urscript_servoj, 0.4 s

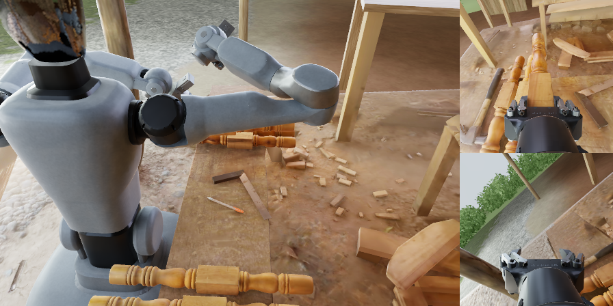R joints -119 -12 100 128 152 3 51, 547 -236 361, 88 17 -45, -16 -79 -60, 87. L joints 147 82 -103 -98 -89 28 -7, 418 -297 140, 20 -71 -68, -98 -9 -19, 52. Camera -623 -392 781, 80 5 -59, 6 -100 0
servoj([-2.0797, -0.2065, 1.7418, 2.2291, 2.6457, 0.0542, 0.8914]) # right
rq_move(38) # right
servoj([2.5691, 1.4355, -1.8018, -1.7037, -1.5550, 0.4841, -0.1200]) # left
rq_move(125) # left

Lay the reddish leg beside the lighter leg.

rq_move(37) # right
servoj([2.4894, 1.4037, -1.8147, -1.8225, -1.6370, 0.4708, -0.4424]) # left
rq_move(227) # left
